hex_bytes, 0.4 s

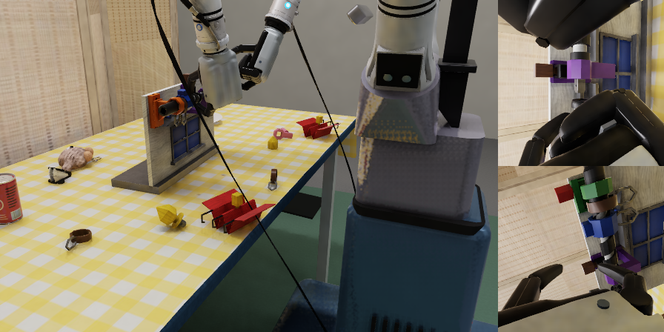R -49 148 1026, -94 22 27, 12 93 -34, 43, tips -7 68 134, -6 131 141, -14 89 85, -32 88 81, -51 93 79. L -118 198 934, -69 46 55, 45 88 -17, 22, tips 13 73 133, 16 119 139, 20 86 84, 37 87 77, 55 94 72. Camera 391, 0 35 93, 100 0 0

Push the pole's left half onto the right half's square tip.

8748D58137D16E966F9C4800800800800800800800800800800800800800800800800800800800800800FFF800800800800800800800800800800800800800800800
